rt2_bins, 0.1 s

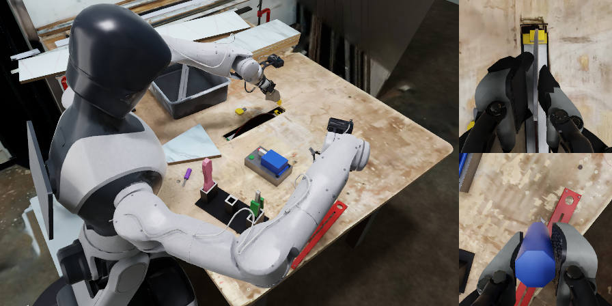R 568 -288 248, 43 37 -82, 65 -76 0, 21. L 719 228 143, 65 6 -76, 8 -100 -1, 4. Camera -51 -719 1037, 35 59 -73, 86 -51 0

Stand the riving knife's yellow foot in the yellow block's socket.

0 128 128 128 128 128 128 255 130 130 120 128 128 129 255
